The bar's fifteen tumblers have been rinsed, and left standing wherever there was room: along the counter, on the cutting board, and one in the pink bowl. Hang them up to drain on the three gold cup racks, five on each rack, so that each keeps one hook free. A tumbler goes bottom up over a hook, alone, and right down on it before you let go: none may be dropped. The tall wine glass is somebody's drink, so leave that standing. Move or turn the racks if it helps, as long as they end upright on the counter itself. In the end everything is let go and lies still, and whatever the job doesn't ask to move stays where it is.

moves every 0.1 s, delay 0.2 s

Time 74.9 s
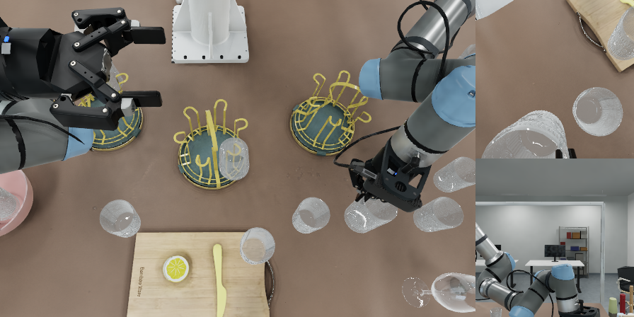C565 R486568309600500505505500400088 L572654295488597479416501554008

L420447476480514524492
L418441481479515525492
L418435487479516527492
L419430495479517527492
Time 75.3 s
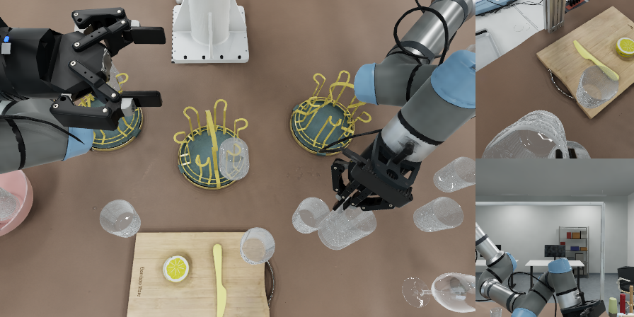C565 R486568309600500505505500400088 L551641287465586464423496564008

L422427502480518528492
L426424510480518528492
L431423518481519529492
L437422525482520529492
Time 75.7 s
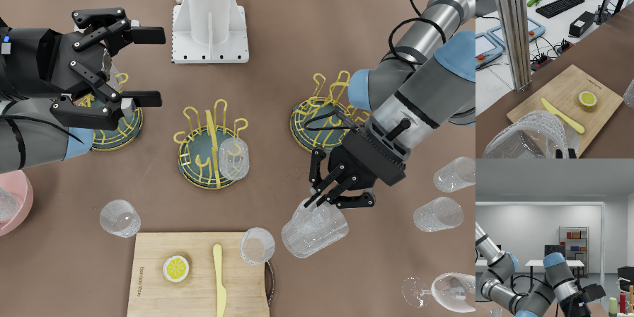C565 R486568309600500505505500400088 L534626286444571457433492574008

L444423531483520528492
L451425537483520528492
L459429541484521526492
L466433544485520525492
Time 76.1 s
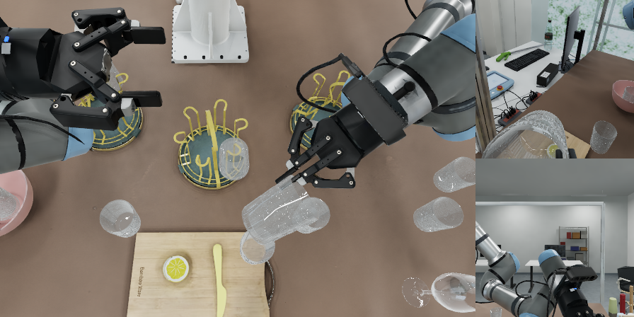C565 R486568309600500505505500400088 L519607291423548459448490585008

L473438546486520524492
L479443547488519522492
L484449546489518521492
L489455544490517519492
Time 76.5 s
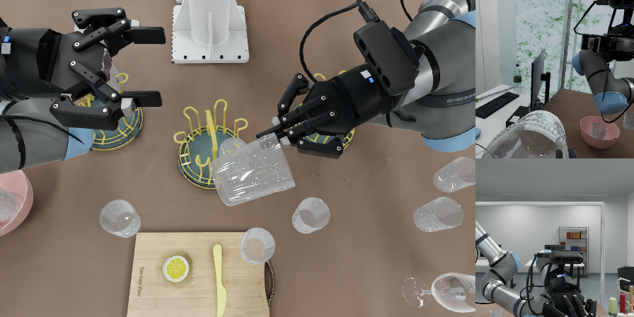C565 R486568309600500505505500400088 L511590302409526468465493594008

L493462541491516516492
L496468536492514514492
L498474531493512512492
L499481525495510509492
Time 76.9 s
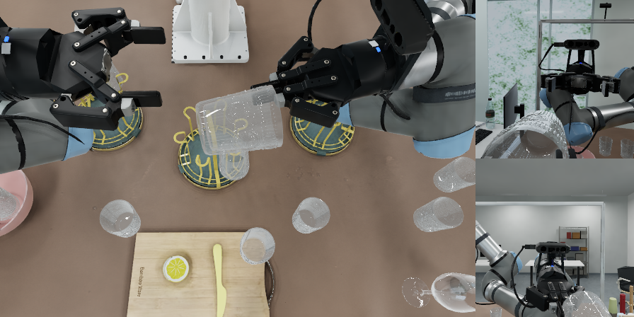C565 R486568309600500505505500400088 L509580312402509480480497598008

L499487519497507507492
L499492512498505504492
L499496508499503502492
L499498504
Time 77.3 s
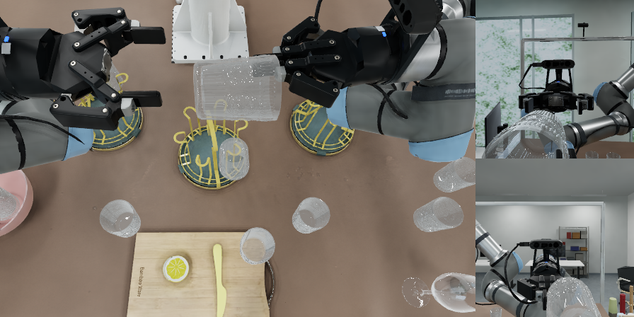C565 R486568309600500505505500400088 L509575317401501488488500599008

L499500503
hold
hold
hold
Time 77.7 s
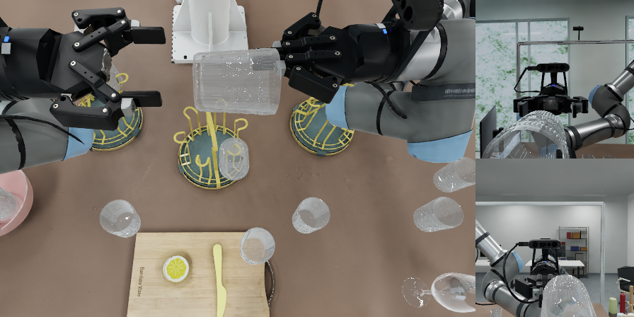C565 R486569309600500505505500400088 L508575318401500489489500599008

R504505500
R508509500
R512513499
R515515500
R517516500
R517517500
R519513500
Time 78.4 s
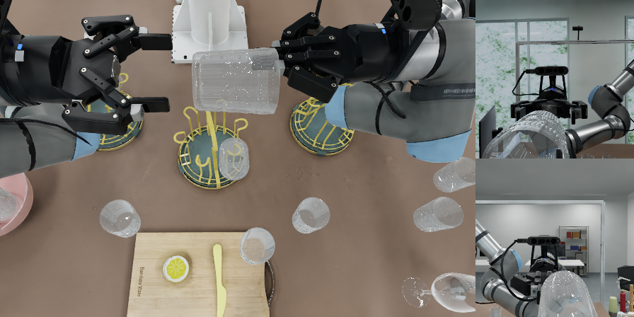C565 R489572309600500505505500400088 L508575318401500489489500599008

R520508501
R520504501
R518502501
R516501500500500500460
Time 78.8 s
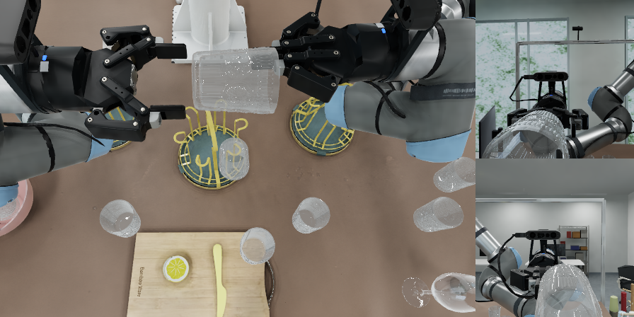C565 R493575309600500505505500400088 L508575318401500489489500599008

R513500500500500500460
R510500500500500500460
R507500500
R505500500500500500460
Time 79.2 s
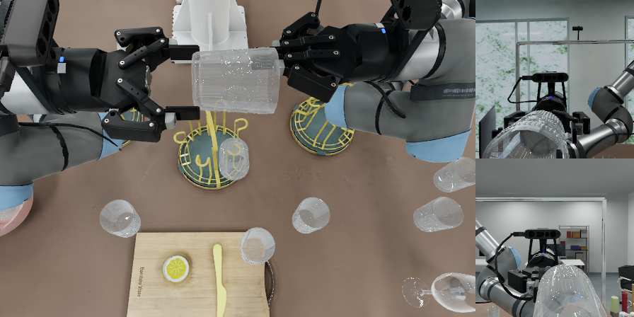C565 R496575309600500505505500400077 L508575318401500489489500599008

R505499501500499500460
R504498502500499500460 L500499499500499500536
R503498502500499500460 L500498499500500500536
R503497502 L499497499500500500536
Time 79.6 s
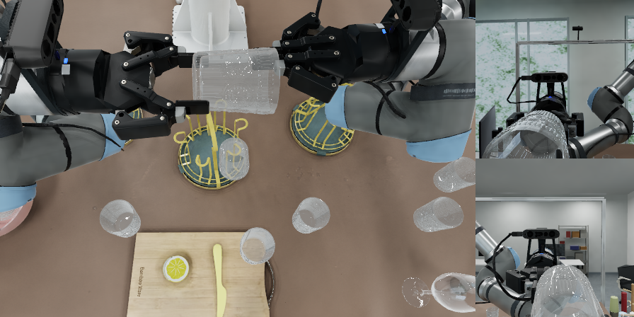C565 R497575308600500505505500400067 L508575318401500489489500599008

R502496502 L499496499500500500536
R495496500 L499496500500500500524
R488497500 L500497500500500500508
R483497499 L500497500
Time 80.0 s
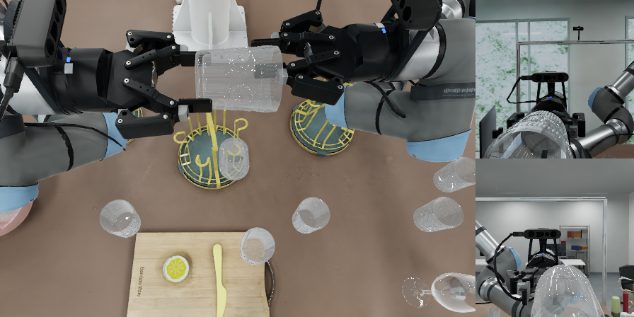C565 R497575309600500505505500400067 L508575318401500489489500599044

R479497498 L500497500
R478498498 L501497499
R479498498 L501498499
R481497498499504508490 L500496499500501500509
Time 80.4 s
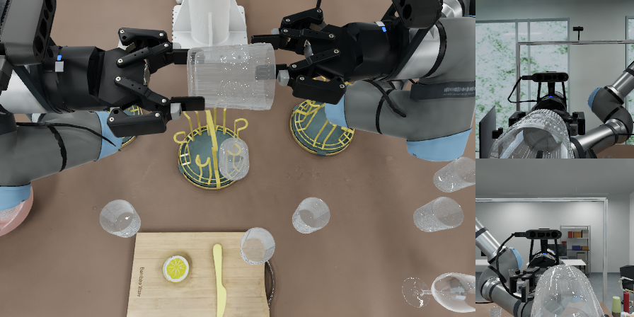C565 R494574309600500506506500400067 L508574318401500488488500599044

R483495497499507515490 L500495500500501500509
R485494497499510522490 L500494500500502500518
R485493497499512527490 L500493500500503500518
R485493498499513529490 L500493500500503500519
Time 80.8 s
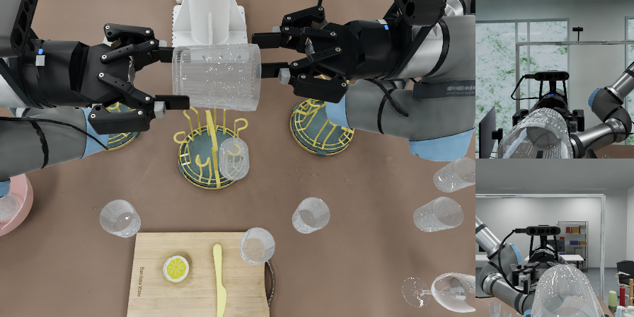C565 R490573309600507502502500400067 L508573318401500489489500599052

R485493498498514530490 L500492500500503500518
R484492499498514530490 L500492500500503500518
R484492499498514531490 L500492500500503500517
R484492499499514531490 L500493500500503500518
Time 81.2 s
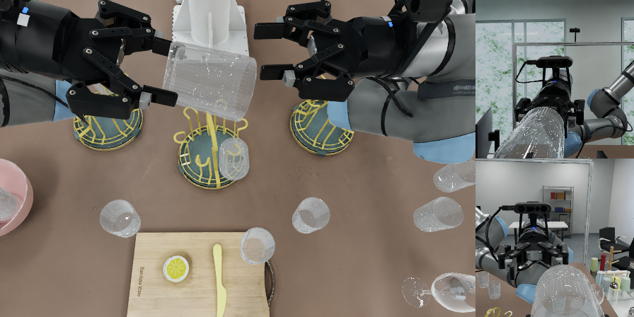C565 R488571308593534490490497401067 L508571318400500492492500600070

R483492499499514531490 L500493500500503500517
R486494500499510524490 L500495500500502500510
R488497500499507516490 L500497500500502500509
R492498500500504509490
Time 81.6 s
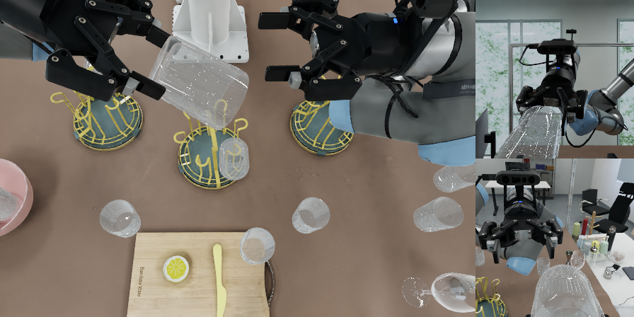C565 R485570307582554480481493402067 L508569318400500494494500600087

R495498500500502504490
R497498499
R498498499
R498498499
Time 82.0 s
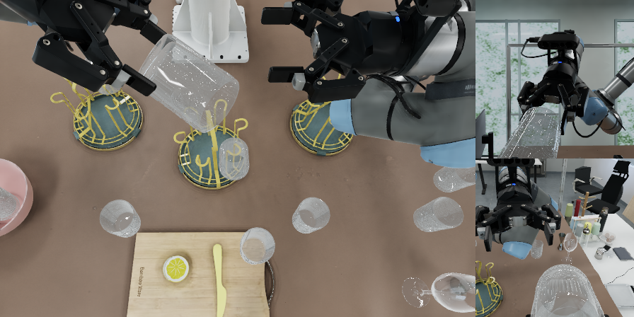C565 R483570308577560478478492403067 L508568318400500495495500600088

hold
hold
hold
hold
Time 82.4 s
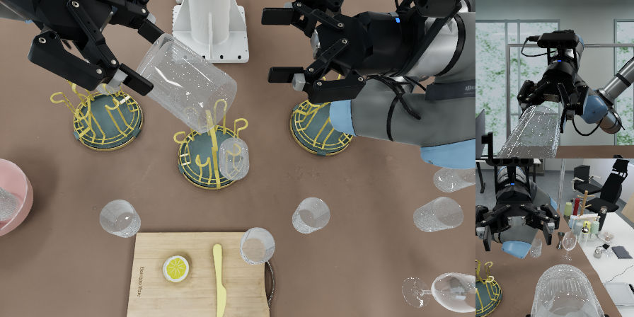C565 R483569307577560477478491403067 L508568318400500495495500600088

hold
hold
hold
hold
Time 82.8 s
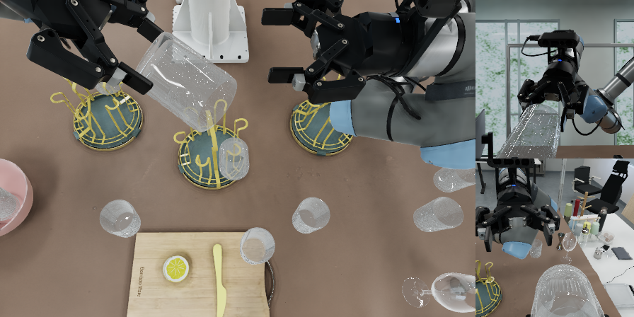C565 R483569308577560477478491403067 L508568318400500495495500600088

R500503501
R498507503501501502490
R494514507502502504490
R489523512503504506490
R483533518505505509490
R477542523506507511490
R470550530508508514490
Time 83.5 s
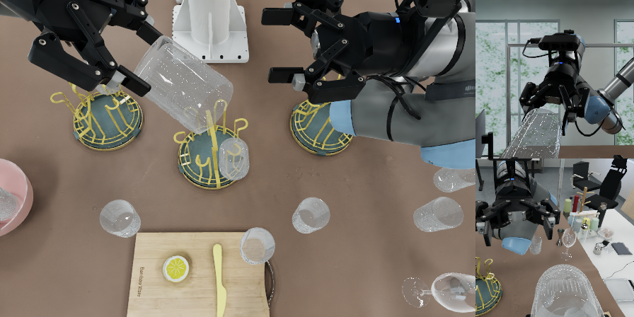C565 R481574310574564477476492403067 L508568318400500495495500600088

R462556537509508516490
R454561544510508518490
R446565552511508521490
R438566559511508523490
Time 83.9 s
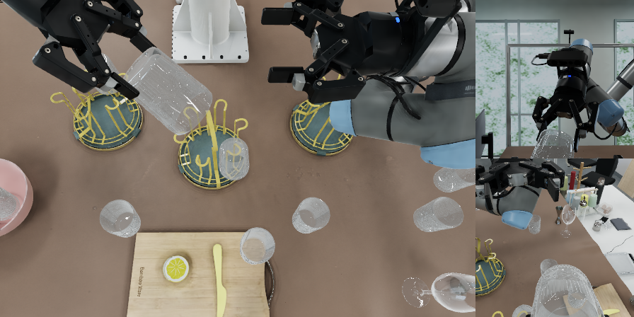C565 R472586317563574477470496405067 L508568318400500495495500600088

R430566566512507525490
R422563573512506526490
R416559578513505527490
R411554583513504528490
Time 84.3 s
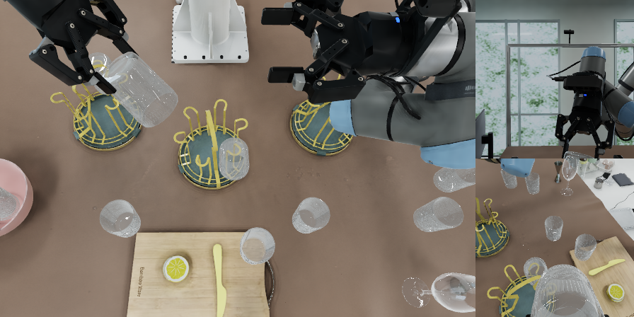C565 R456602332546587481464498407067 L508568318400500495495500600088

R430539565510503521490
R428533566510502521490
R426528567510501521490
R420525572511501522490
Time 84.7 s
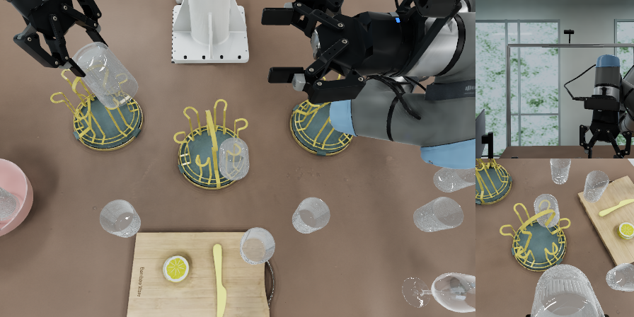C565 R437613349527596488461499408067 L508568318400500495495500600088

R417521574512500523490
R418516572512499522490
R424511567511499520490
R433506558509498518490
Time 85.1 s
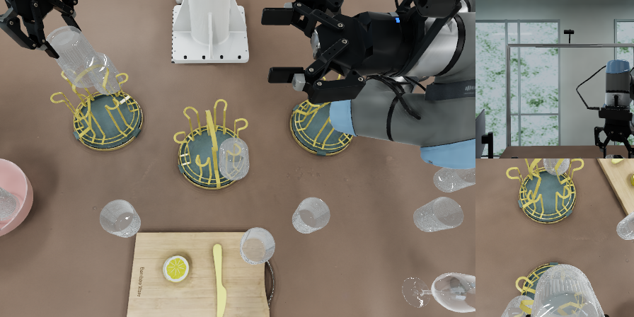C565 R420618363511599496461500408067 L508568318400500495495500600088

R445503548508498514490
R459501535506499511490
R474500523504499507490
R485500514502499504490
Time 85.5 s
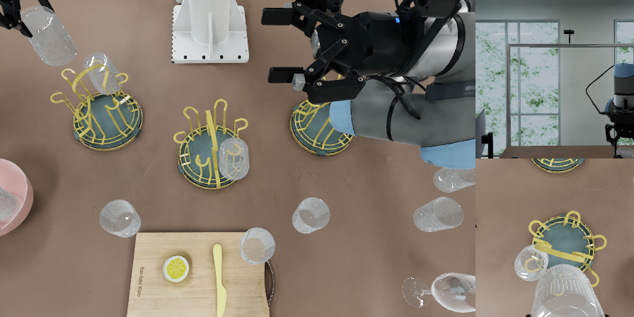C565 R404620377496600504461502408067 L508568318400500495495500600088

R492500508
R496500504
R498500503
R498500502
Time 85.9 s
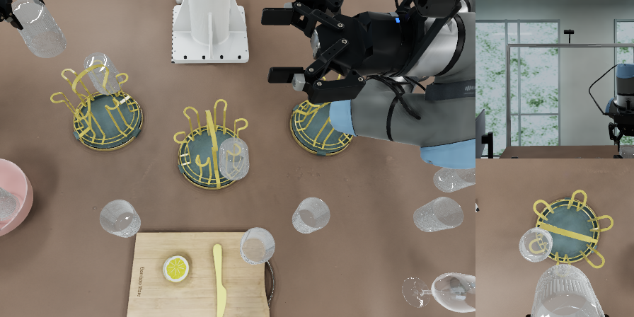C565 R401620379493600505462502408067 L508568318400500495495500600088

hold
hold
hold
hold
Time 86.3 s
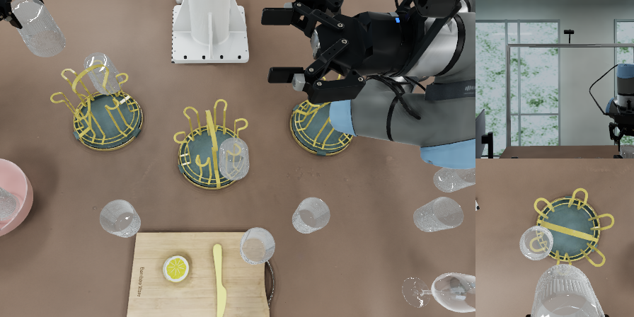C565 R401620380493600505462502407067 L508568318400500495495500600088

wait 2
R500506500
R498512501
R497517501
R496520502
R497522501
R498523501
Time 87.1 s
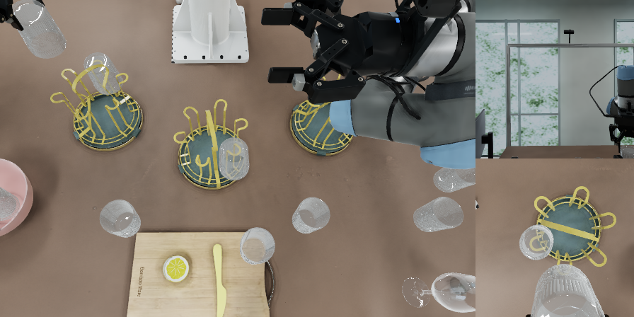C565 R400623380493600505462502407067 L508568318400500495495500600088

R499524500
R499525500
R499525500
R500525500
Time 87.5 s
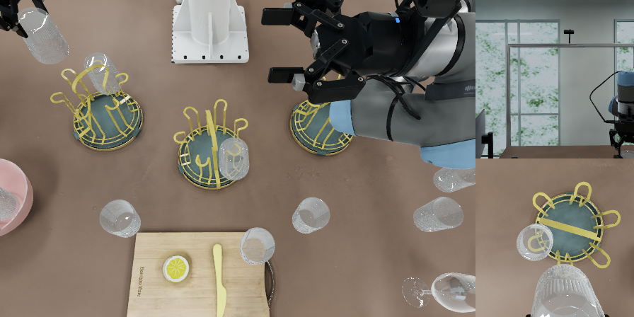C565 R400629381493600505462502407067 L508568318400500495495500600088

R500522500
R500522500
R500522500
R500523499
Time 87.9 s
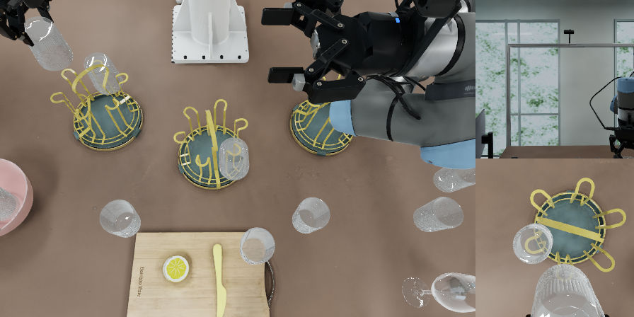C565 R400634381493600505462502407067 L508568318400500495495500600088

R500524499
R500525499
R500526500
R500523500
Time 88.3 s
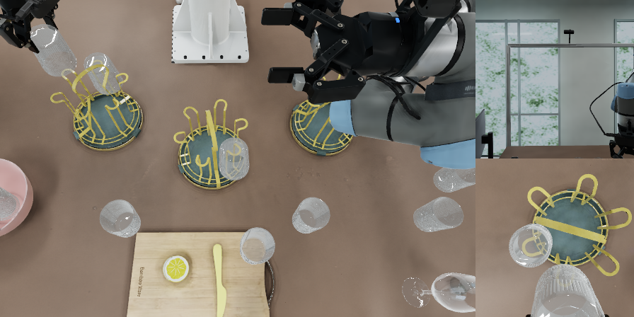C565 R400639381493600505462502407067 L508568318400500495495500600088

R500523500
R499523500
R499523500
R499524500
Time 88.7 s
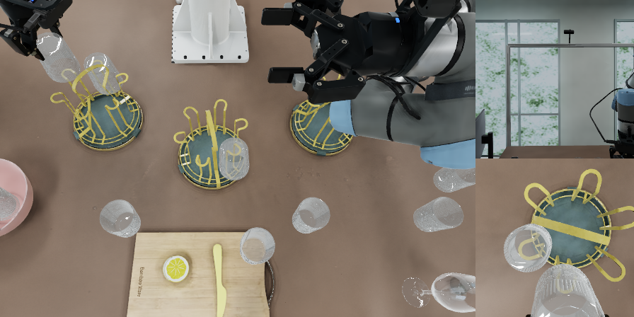C565 R400645381493600505462502407067 L508568318400500495495500600088

R500525500
R500525500
R500522500
R500522500
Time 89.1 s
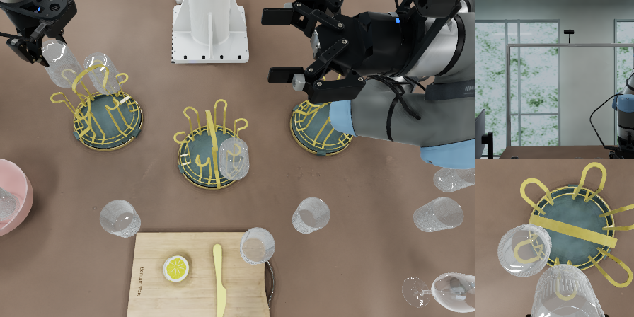C565 R400650381493600505462502407067 L508568318400500495495500600088

R500523499
R500524499
R499525499
R499525500
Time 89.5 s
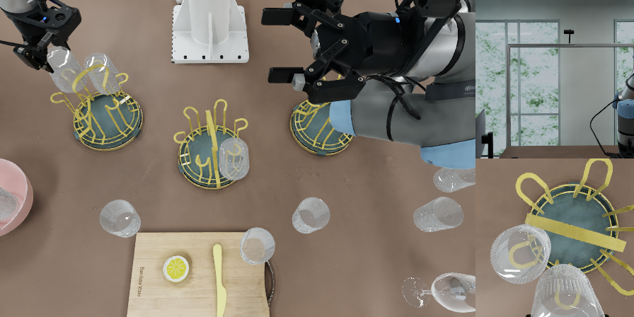C565 R400656381493600505462502407067 L508568318400500495495500600088

R499525500
R499522500
R500519500
R500517500
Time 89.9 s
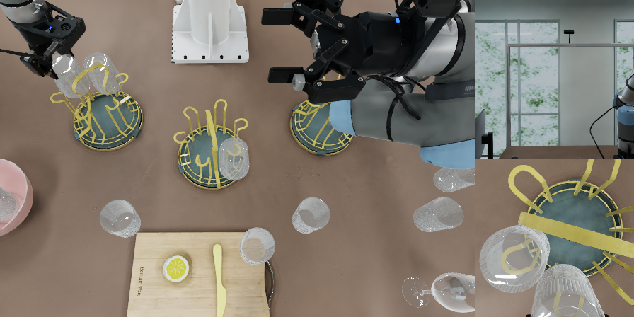C565 R400661381493600505462502407067 L508568318400500495495500600088

R500514500
R500512500
R500509500
R499507500
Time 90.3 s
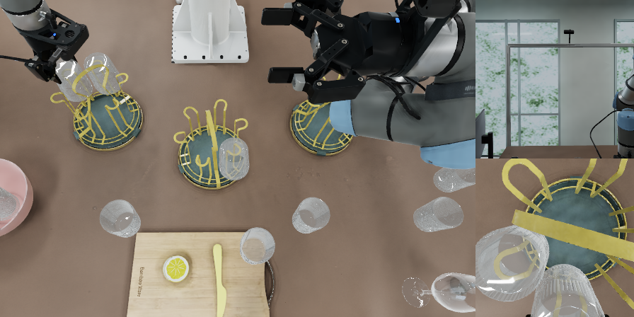C565 R400665381493600505462502407067 L508568318400500495495500600088

R499506500500501500514
R499505500500501500512
R500503500500501500512
R500501500500500500512
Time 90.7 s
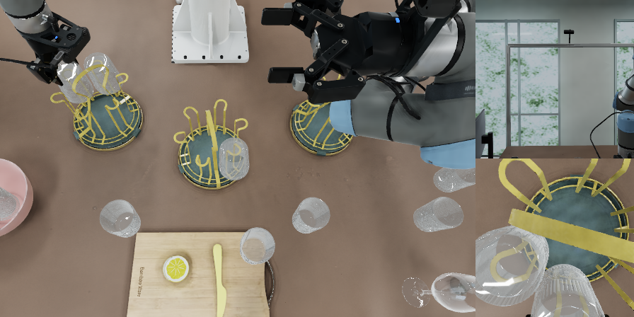C565 R400667381493600505462502407067 L508568318400500495495500600088

R500494500500500500512
R500488500
R500482500
R500478499
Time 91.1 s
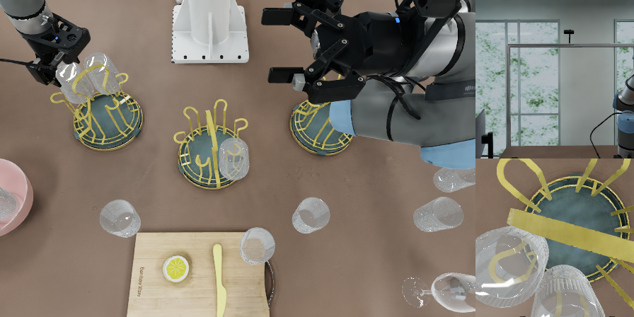C565 R400666381493600505462502407079 L508568318400500495495500600088

R500476499
R500475499
R500475499
R500475499
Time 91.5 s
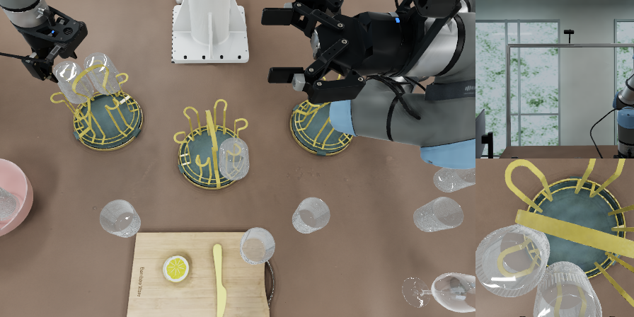C565 R400661381493600505462502407079 L508568318400500495495500600088

R500475499
R500475499
R500474499
R500474499
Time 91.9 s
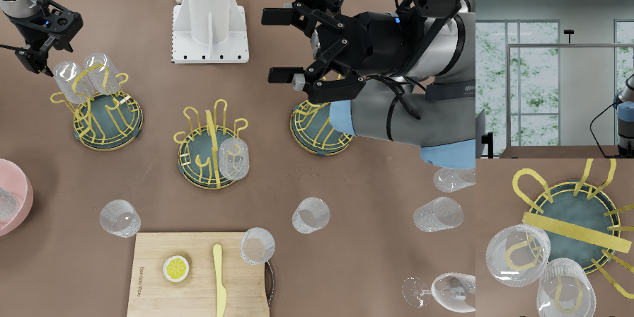C565 R400655381493600505462502407079 L508568318400500495495500600088

R500480499
R500487499
R500492499
R500496500
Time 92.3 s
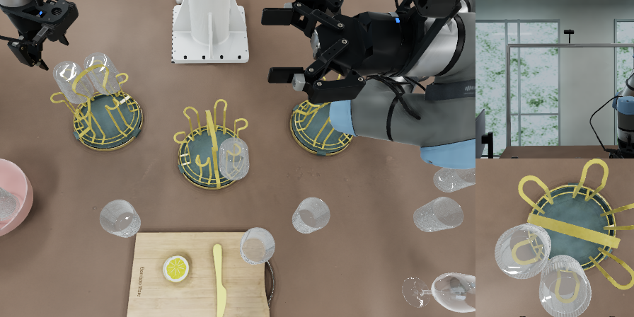C565 R400650381493600505462502407079 L508568318400500495495500600088

R501498500
hold
hold
hold
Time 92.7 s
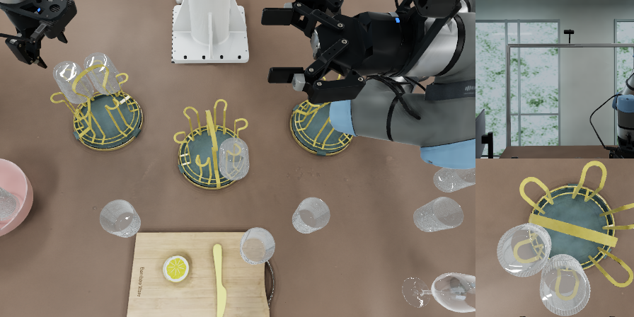C565 R400649381493600505462502408079 L508568318400500495495500600088

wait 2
R495501497500503501500
R483506489499509501500
R464512478498519502500
R439519467497531502500
R412524458497544502500
R385527456496555501500
R404521466497545501500
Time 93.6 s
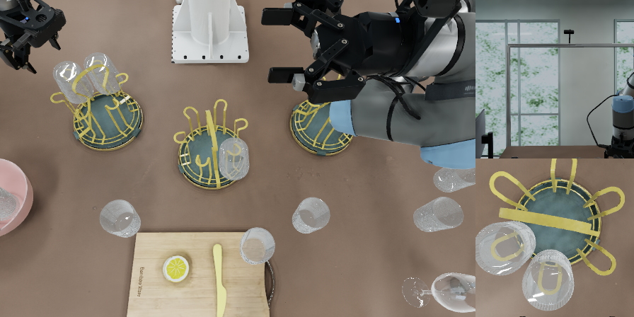C565 R387653373493600504441499419079 L508568318400500495495500600088

R386520472496551500500
R370519482496556499500
R393514489496546499500
R377514500496552497500
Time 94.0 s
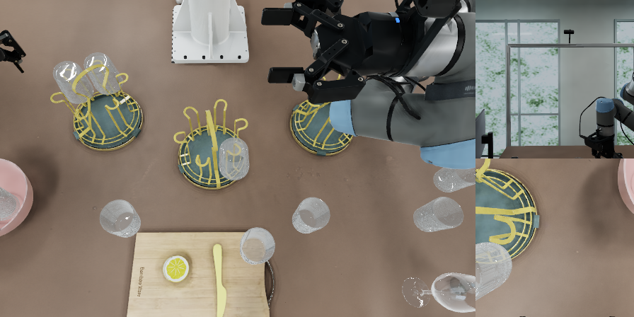C565 R360658365494600504413497451079 L508568318400500495495500600088

R368513515496556496500
R394510516497545496500
R388510529497548495500
R392509540497548494500
